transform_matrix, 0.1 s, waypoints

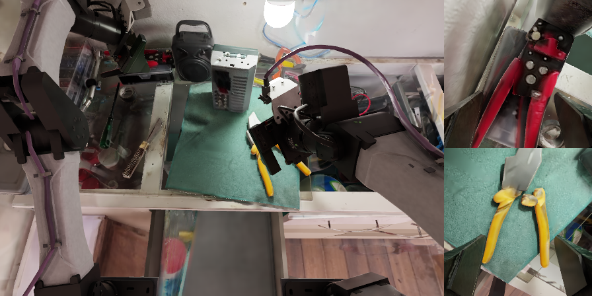R 299 -132 71, 45 30 -84, 55 -84 0, 86. L 572 215 73, 33 -62 -71, -90 -43 -5, 87. Camera 77 -7 568, 41 1 -91, 1 -100 0
right matrix: 0.705 0.548 0.451 0.299 0.459 -0.837 0.298 -0.132 0.541 -0.003 -0.841 0.071; gripper: 0.086
left matrix: 0.271 -0.902 0.335 0.572 -0.659 -0.428 -0.618 0.215 0.701 -0.053 -0.711 0.073; gripper: 0.087

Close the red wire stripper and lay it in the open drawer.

right matrix: 0.701 0.558 0.445 0.299 0.470 -0.830 0.301 -0.132 0.537 -0.002 -0.843 0.071; gripper: 0.087
left matrix: 0.273 -0.905 0.328 0.573 -0.647 -0.425 -0.633 0.214 0.712 -0.040 -0.701 0.069; gripper: 0.046
